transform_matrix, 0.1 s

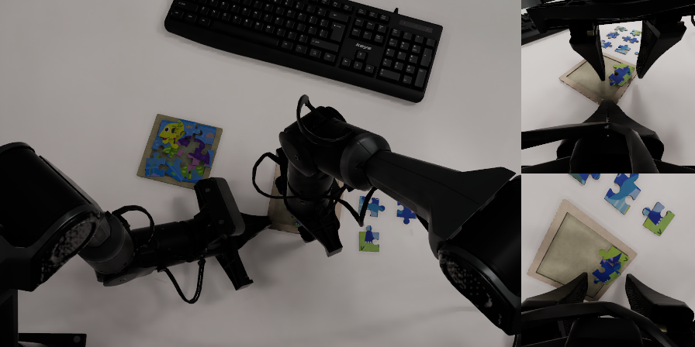R 226 -60 30, -11 -1 -99, -90 -43 10, 51. L 219 4 15, 35 -77 -53, -91 -42 0, 0. Camera 7 -9 852, 33 2 -94, 3 -100 -1
right matrix: 0.430 -0.897 -0.108 0.226 -0.902 -0.431 -0.013 -0.060 -0.035 0.103 -0.994 0.030; gripper: 0.051
left matrix: 0.223 -0.909 0.353 0.219 -0.480 -0.418 -0.772 0.004 0.848 0.003 -0.529 0.015; gripper: 0.000

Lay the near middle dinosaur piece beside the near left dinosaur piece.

right matrix: 0.439 -0.892 -0.108 0.225 -0.898 -0.440 -0.020 -0.060 -0.030 0.106 -0.994 0.019
left matrix: 0.240 -0.908 0.345 0.218 -0.499 -0.420 -0.758 0.006 0.833 0.010 -0.554 0.012
